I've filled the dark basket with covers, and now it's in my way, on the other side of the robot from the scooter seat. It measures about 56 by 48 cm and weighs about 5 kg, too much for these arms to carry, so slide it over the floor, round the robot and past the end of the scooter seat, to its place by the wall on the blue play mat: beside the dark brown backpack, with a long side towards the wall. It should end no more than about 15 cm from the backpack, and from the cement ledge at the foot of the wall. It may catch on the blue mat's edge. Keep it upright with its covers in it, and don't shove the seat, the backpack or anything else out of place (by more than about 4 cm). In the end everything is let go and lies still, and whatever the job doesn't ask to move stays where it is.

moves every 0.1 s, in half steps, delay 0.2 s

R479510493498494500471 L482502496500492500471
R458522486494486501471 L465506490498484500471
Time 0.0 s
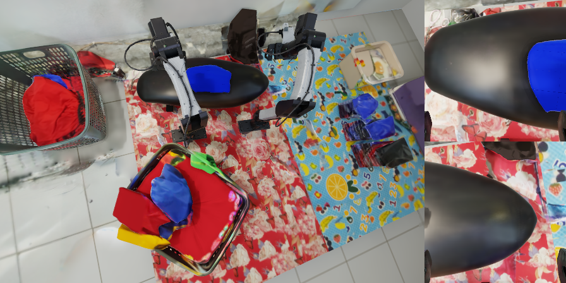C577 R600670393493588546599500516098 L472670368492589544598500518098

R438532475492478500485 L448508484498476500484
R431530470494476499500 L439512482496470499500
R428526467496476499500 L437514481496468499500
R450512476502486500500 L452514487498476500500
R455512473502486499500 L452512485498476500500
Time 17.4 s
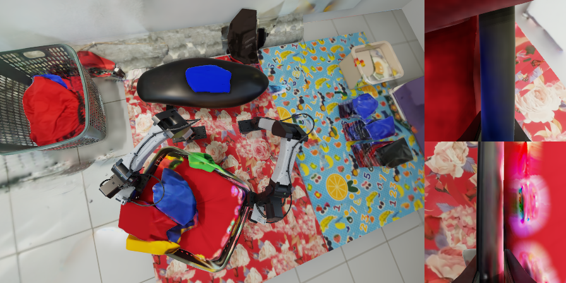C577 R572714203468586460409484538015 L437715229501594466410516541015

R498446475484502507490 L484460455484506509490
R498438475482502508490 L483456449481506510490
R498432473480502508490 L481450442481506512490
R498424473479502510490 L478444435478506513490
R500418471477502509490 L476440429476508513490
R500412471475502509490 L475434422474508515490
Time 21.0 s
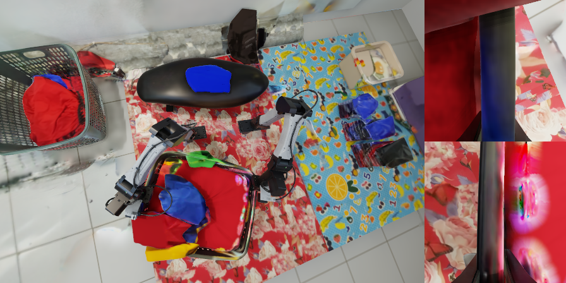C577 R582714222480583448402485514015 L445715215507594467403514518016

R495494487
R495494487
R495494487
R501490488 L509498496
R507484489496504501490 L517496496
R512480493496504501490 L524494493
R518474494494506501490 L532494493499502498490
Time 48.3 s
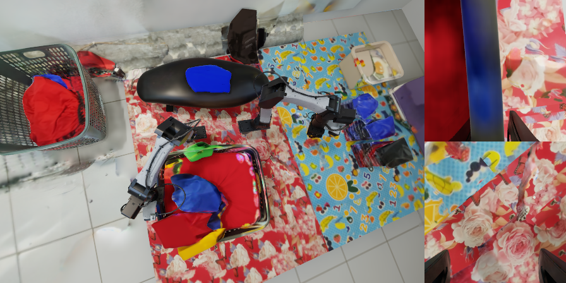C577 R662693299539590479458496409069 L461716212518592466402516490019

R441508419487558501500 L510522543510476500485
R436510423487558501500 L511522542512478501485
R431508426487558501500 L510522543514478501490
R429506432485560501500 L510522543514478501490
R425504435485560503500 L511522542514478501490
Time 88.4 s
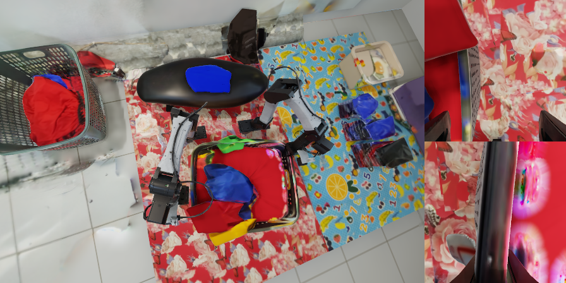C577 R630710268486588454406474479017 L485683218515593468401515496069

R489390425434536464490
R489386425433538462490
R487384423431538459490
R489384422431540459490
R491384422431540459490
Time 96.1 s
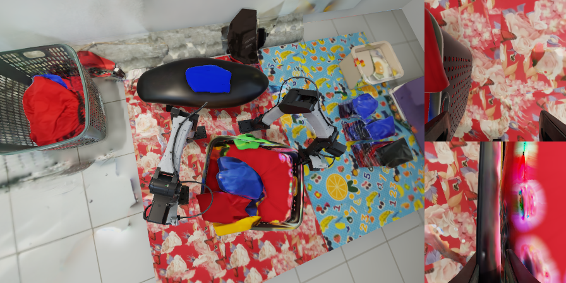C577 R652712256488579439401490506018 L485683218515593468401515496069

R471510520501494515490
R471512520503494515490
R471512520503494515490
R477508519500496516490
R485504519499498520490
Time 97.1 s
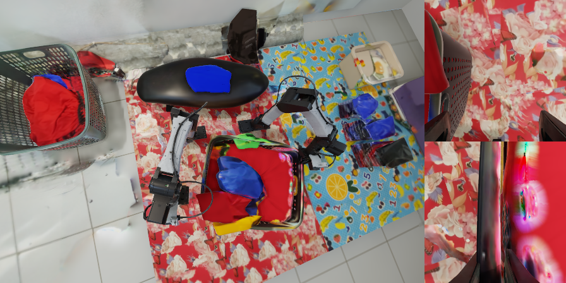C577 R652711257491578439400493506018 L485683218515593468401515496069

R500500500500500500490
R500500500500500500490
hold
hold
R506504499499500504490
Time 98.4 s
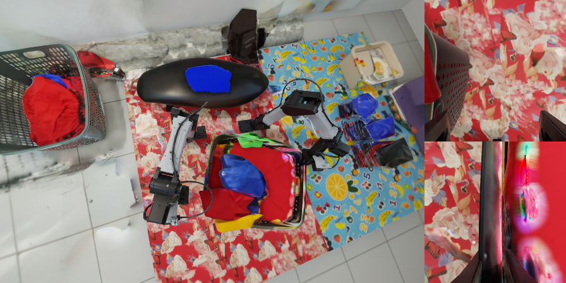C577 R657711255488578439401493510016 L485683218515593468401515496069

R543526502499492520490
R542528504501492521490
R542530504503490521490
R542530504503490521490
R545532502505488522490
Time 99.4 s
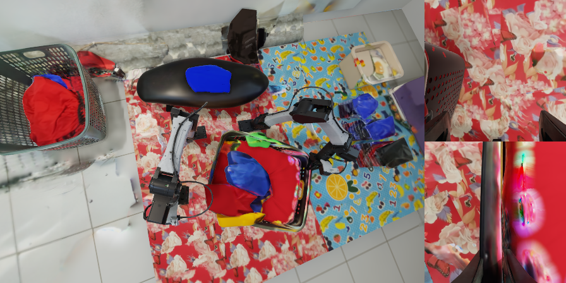C577 R665710249480575436402491520016 L485683218515593468401515496069

R547532501508484520490
R548532499508484520490
R548530499508484520490
R549530499508484520490
R549530499506482520490
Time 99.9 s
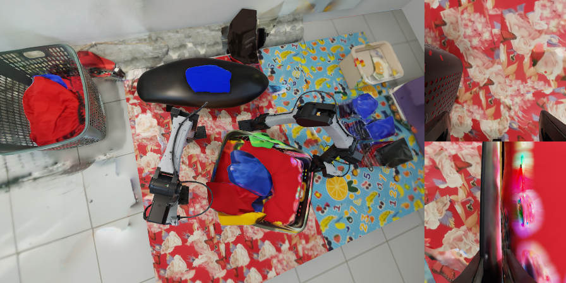C577 R669710246477574437403491524016 L485683218515593468401515496069

R549530499506482520490
R551528500506482520490
R554528498506482520490
R554528498506482520490
R553526500506482520490
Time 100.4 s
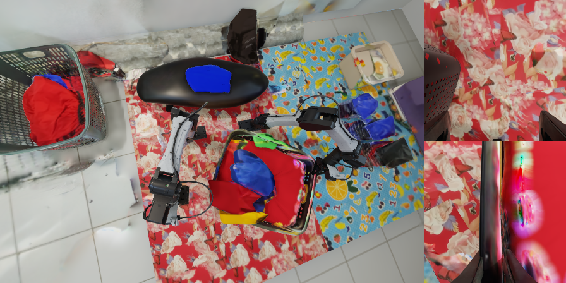C577 R673710242474574438405491528016 L485683218515593468401515496069

R553526500506480520490
R553526502506480520490
R553524502506480520490
R555524502506480520490
R555522502506480520490
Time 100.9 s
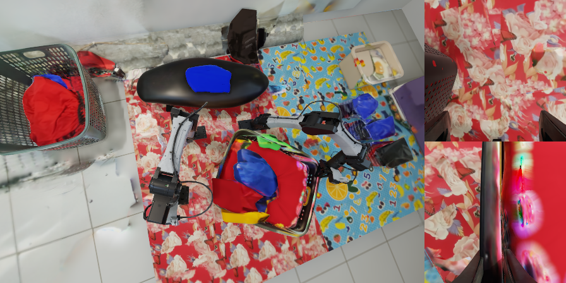C577 R677710239472574438406491532016 L485683218515593468401515496069

R554522504506480520490
R554522504505480522490
R554522506503478521490
R554520506503478521490
R554520506503478521490
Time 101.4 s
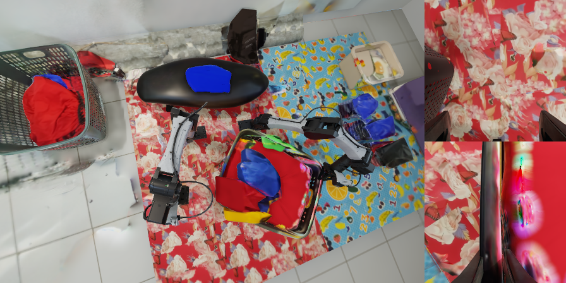C577 R681710235469573439407491536016 L485683218515593468401515496069

R556518507501478523490
R554518508498478524490
R554518508494476525490
R546518513496476526490
R546516513492476527490
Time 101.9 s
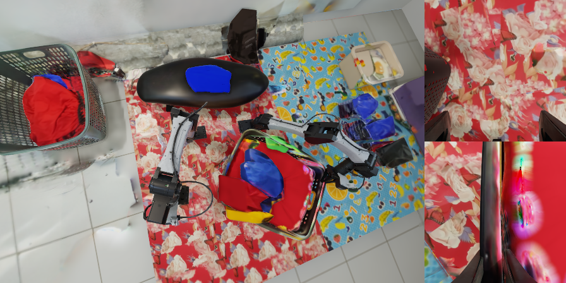C577 R685710232468573440408491538016 L485683218515593468401515496069

R549516511487476528490
R551516512485476529490
R551514510481476530490
R554514508476476531490
R554514508474476533490
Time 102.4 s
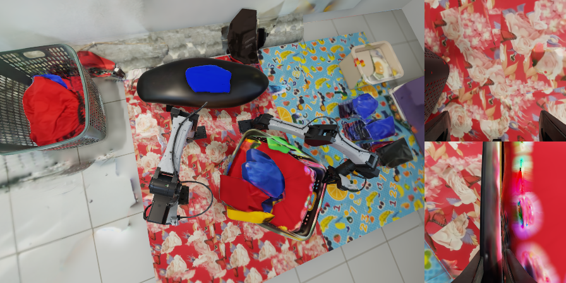C577 R687710230467572439409491539016 L485683218515593468401515496069

R554514508476476533490
R551516510476476531490
R549516511481474530490
R548516513481474530490
R548518513481474530490
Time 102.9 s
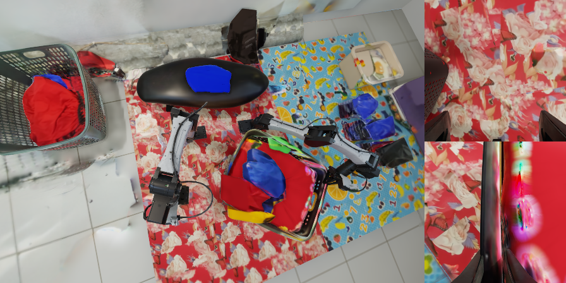C577 R688709230465570437409491540016 L485683218515593468401515496069

R548518513481474530490
R548518513481474530490
R548518513481474530490
R546518513483474531490
R548518513483474531490
R548518513483474529490
R546518513483474529490
R546518513483474529490
R500500500500500500490
hold
R503500503
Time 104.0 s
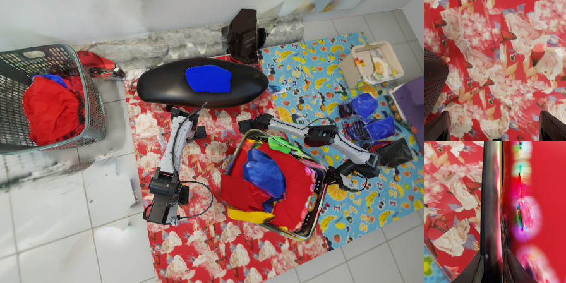C577 R688709229465569437409491540016 L485683218515593468401515496069

R507500506
R511508505
R514516503
R518522504
R522530503
R524538502
R529544500
R531550501
R533558499
R531558501501496504526
R531558501501496506526
R529566507507490512520
R500500500500500500500
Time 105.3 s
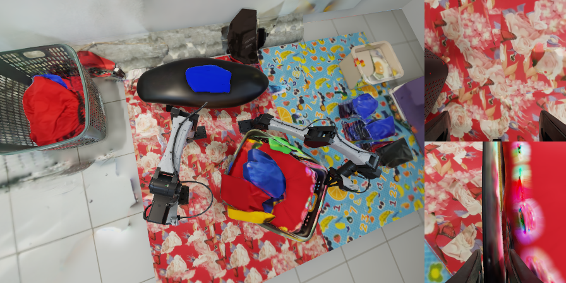C577 R690705226468565431412507547031 L485683218515593468401515496069

R500500500500500500500
R495540511517494516500
R498588524536482539500
R505654532558472567500
R517704533573464583500
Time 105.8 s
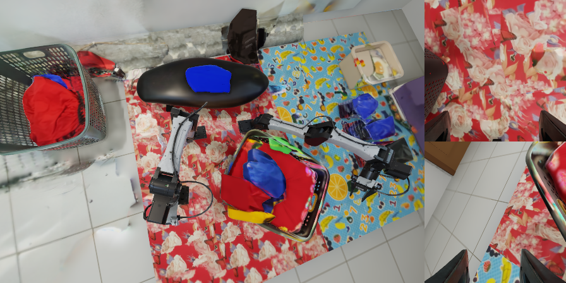C577 R693673216478540411441567544041 L485683218515593468401515496069

R521722532578462590500
R523724532579460592500
R521722532580460590500
R519712531576462588500
R511688531570464578500
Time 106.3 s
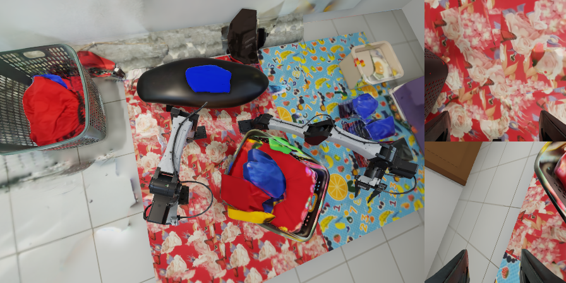C577 R692667216478535409448575542041 L485683218515593468401515496069

R502650533562468568500
R494602534551472555500
R491556531538478540500
R487532528530482532500
R486520524523486526500
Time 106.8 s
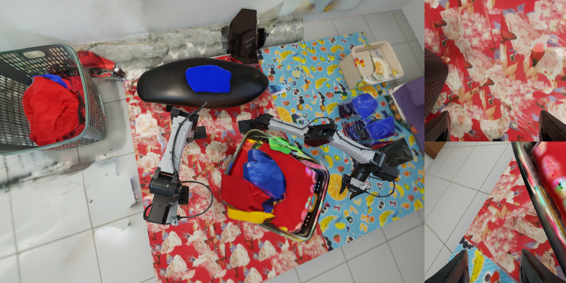C577 R695689217476548416429551549041 L485683218515593468401515496069

R487512520518490521500
R487506513511494515500
R488502507506498510500
R491506504503500507500
R493502503
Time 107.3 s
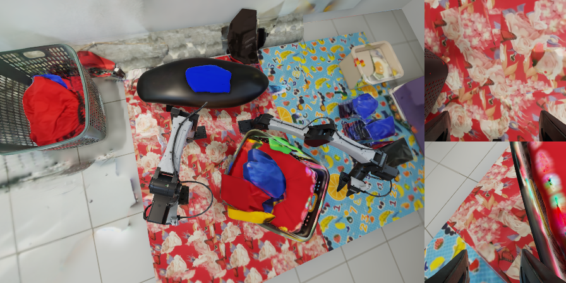C577 R694691219477555419421538548041 L485683218515593468401515496069

R496500501
R496494501
R498494500
R498490500
R500476498494502492500
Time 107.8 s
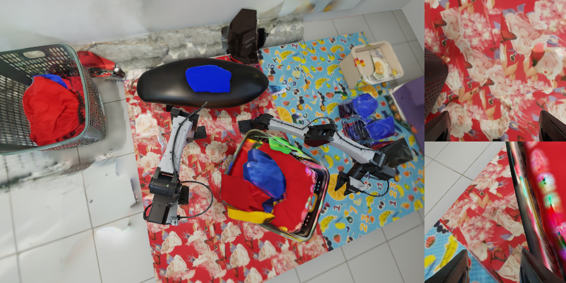C577 R693693220475556421420534549041 L485683218515593468401515496069

R500476498494502492500
R498474501499496498528
R495472505504492501528
R491470514512480509514
R487476520521470515500
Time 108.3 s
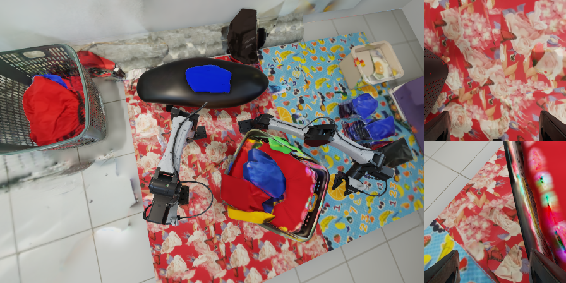C577 R693694220475556421419532549061 L485683218515593468401515496069

R484482525528462521500
R489482522527458518500
R490490524527454518500
R488496524528452519500
R488496524527452517500
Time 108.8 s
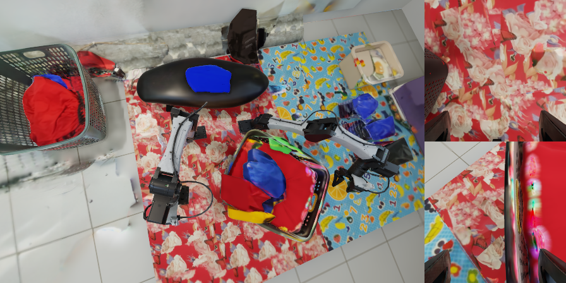C577 R689689226481562424410519539068 L485683218515593468401515496069

R489496522524450514500
R487498528522448513500
R489498530522448513500
R493496531518446510500
R493500531516446510500
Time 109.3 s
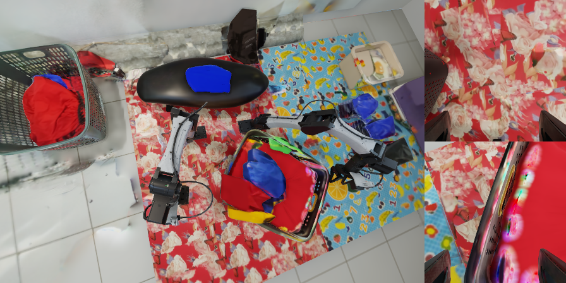C577 R683687234492573433401499510068 L485683218515593468401515496069

R489504537516444510500
R492502535515444508500
R493504537513442505500
R493506539511442505500
R494508542509442504500
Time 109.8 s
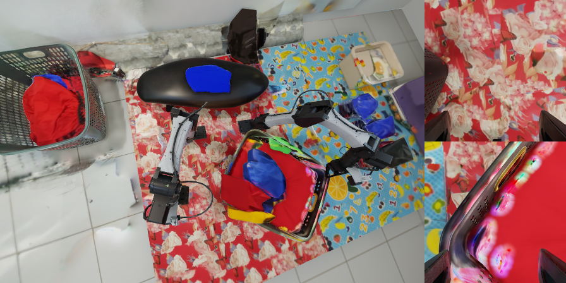C577 R678687242504581441403490479068 L485683218515593468401515496069

R496508542508440502500
R496508542506440499500
R496510542504440499500
R498510545503440497500
R502510544501442496500
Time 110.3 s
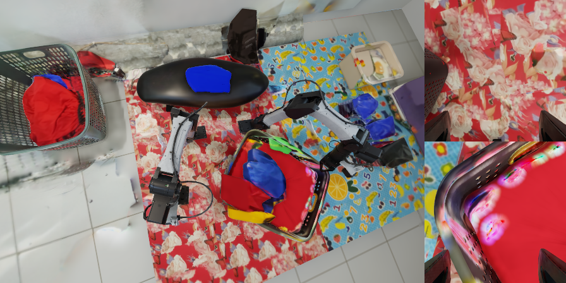C577 R671689253516585450416486447068 L485683218515593468401515496069

R510508529499454494500
R515506522500460492500
R516506518498464491500
R512508517500466492500
R513504515500470490500
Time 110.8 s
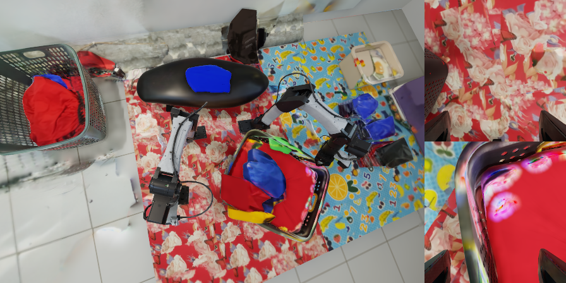C577 R667691261527587458435484426068 L485683218515593468401515496069

R516500510498476489500
R517500508498478489500
R516502510500480490500
R514502509500480490500
R514502509500480490500
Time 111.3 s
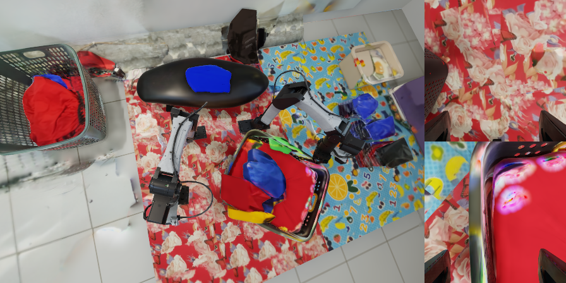C577 R666692265531587461445483418068 L485683218515593468401515496069

R515500506500484490500
R518498500501488488500
R520496494501492488500
R520498494501494488500
R520496494500494490500
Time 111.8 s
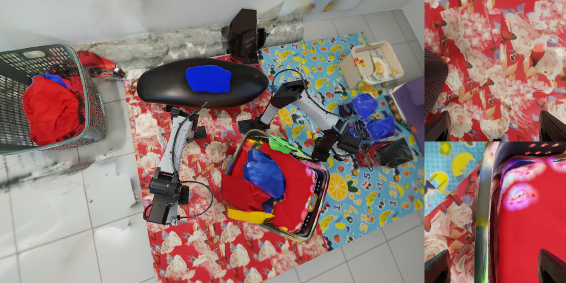C577 R665693267534587464452483414068 L485683218515593468401515496069

R520496494500494490500
R517496496500496490500
R511498496501498494500
R507502497
hold
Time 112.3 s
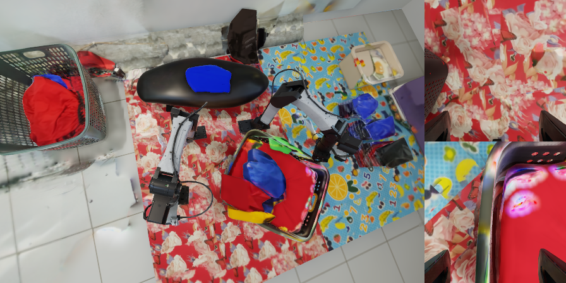C577 R667693267538585464453485413068 L485683218515593468401515496069

hold
hold
hold
R501528502
R503552505503502505500
R503578507504502507492
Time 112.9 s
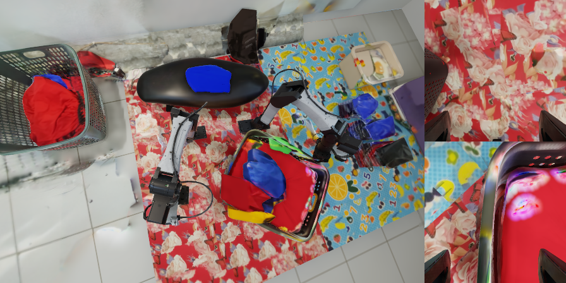C577 R667693267540585465453486413068 L485683218515593468401515496069

R505584503503502505492
R510570500500502502495
R513568499
R515568497
R513560497497502497495
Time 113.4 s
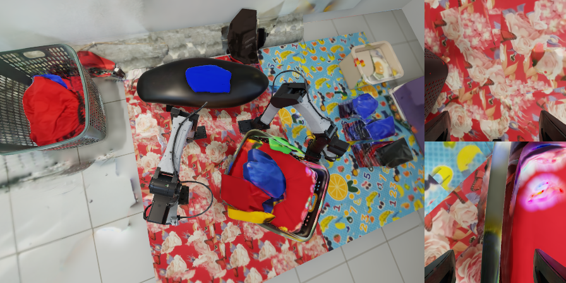C577 R666706268536588468454487412061 L485683218515593468401515496069

R511550496499502498495
R513526495
R512512494
R509508498
R504508501
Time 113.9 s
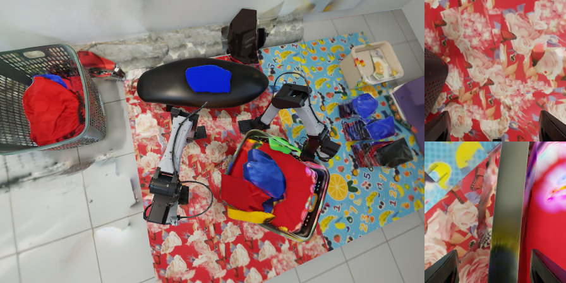C577 R667716268537587467454486412056 L485683218515593468401515496069

R501510502501504502460
R499512504501504504460
R499510504501502502464
R503512513506498501483
R505512513506496501484
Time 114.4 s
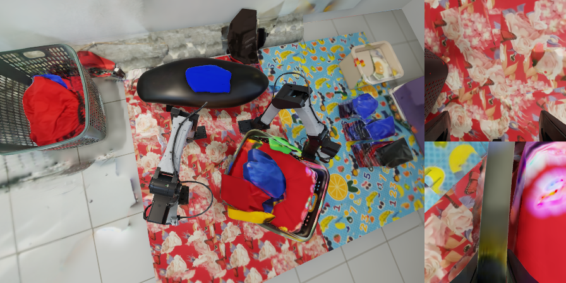C577 R667716266536586464452484414017 L485683218515593468401515496069

R503510513506496501485
R503510513506496501485
R502504509504496499490
R503496503502496499490
R502488499501498496490
R501480494
R503474488497498493490
R502466484496498493490
R502458482494498492490
R503452478492500490490
R502444474492500490490
R503436468491500488490
R504430464489500487490
R503422460487502485490
R502416455485502484490
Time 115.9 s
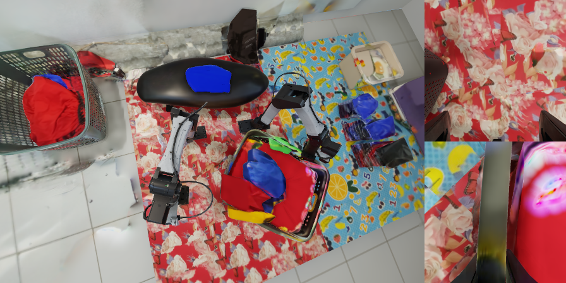C577 R667716266536586463451484414016 L485683218515593468401515496069

R503410451483502484490
R504404448480502481490
R504398446478504480490
R505394442476504480490
R504388437474504480490
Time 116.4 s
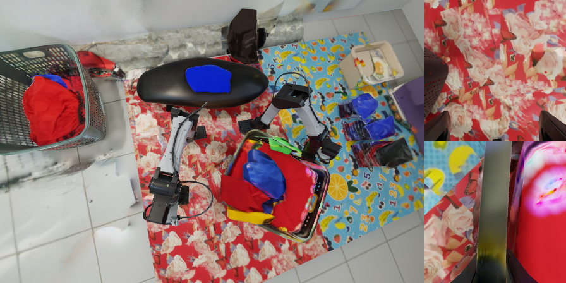C577 R666715265537586464451485414016 L485683218515593468401515496069

R505382435472506477490
R508378432471506477490
R508374430469508476490
R509370426465508475490
R510372429465508475490
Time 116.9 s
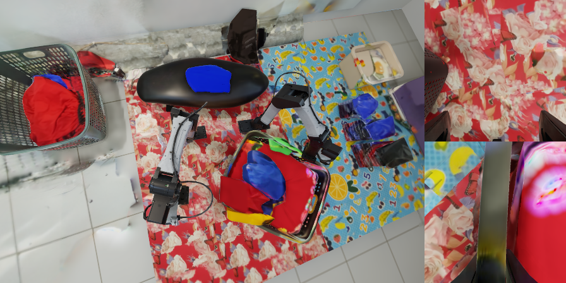C577 R666713264537586466451487414016 L485683218515593468401515496069

R511368427463508475490
R511368427463508475490
R511370427463508475490
R512372429463508475490
R512372429463508475490
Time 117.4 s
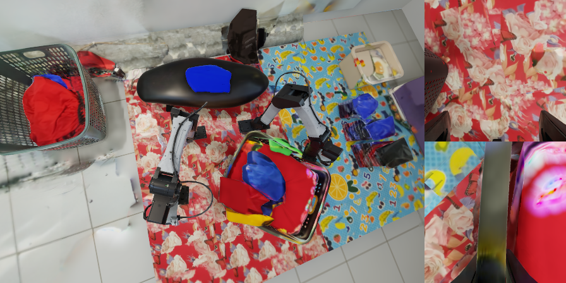C577 R665712263538586467451488414016 L485683218515593468401515496069

R512374429461508474490
R512374429461508474490
R516370430461508474490
R517376434461508474490
R519380437460508476490
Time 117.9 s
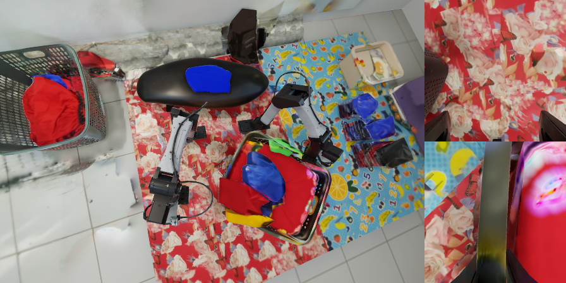C577 R665711262538586467450489414016 L485683218515593468401515496069

R521382437458508476490
R521382437458508476490
R521384437458508476490
R521382437458508476490
R522386439460508476490
R523392444460506476490
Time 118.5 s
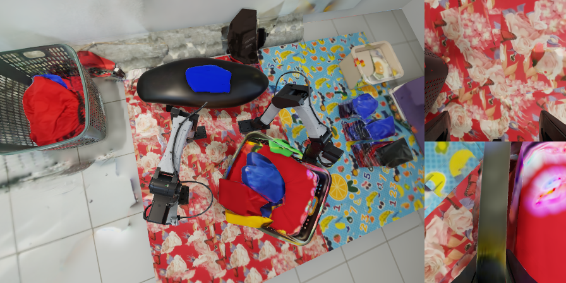C577 R664710261538586467450490414016 L485683218515593468401515496069

R527404453464504477490
R532412460466500478490
R535418463468500478490
R535422465471500477490
R538428470475500476490
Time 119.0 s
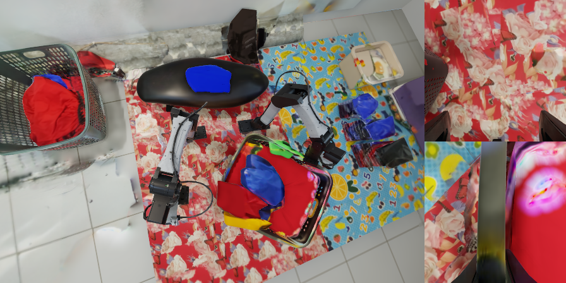C577 R662706258537585462447485416016 L485683218515593468401515496069

R539432472477500474490
R541434475479500475490
R541436475479500475490
R540438477479500475490
R540438477482500473490
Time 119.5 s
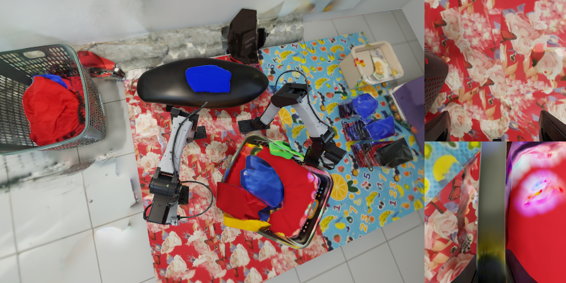C577 R661704257536584459448482417016 L485683218515593468401515496069

R542438477482500473490
R542438477482500473490
R542438477482500473490
R542438477482500473490
R542438477482500473490
R542440477482500473490
R542440477482500473490
R500500500500500500490
hold
R503508503
R508516508
R510526511
R509534512
R513544515
R514552518
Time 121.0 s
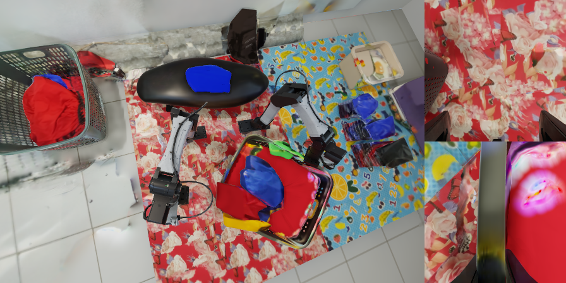C577 R661704257535584459448481417016 L485683218515593468401515496069

R514558518
R514554511
R513550507
R511546505503502495490
R512546503503502495490
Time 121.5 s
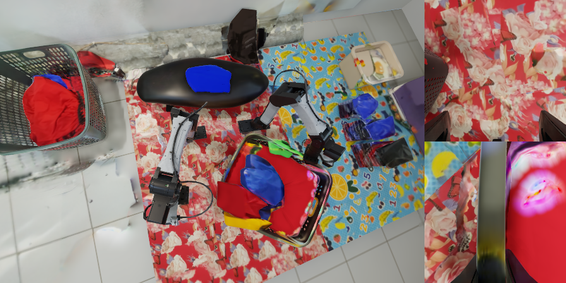C577 R661706259534584457449479417016 L485683218515593468401515496069

R512546503503502495490
R512542503505502495490
R510538500505502497490
R506532499
R502528500
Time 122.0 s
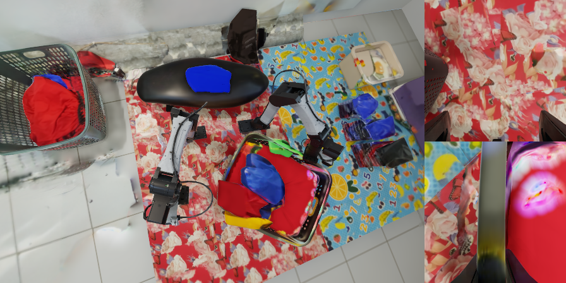C577 R663708260536582456449479417016 L485683218515593468401515496069

R500526500
R496522499505502503490
R496520499505502503490
R494520499505502505490
R494520499505502505490
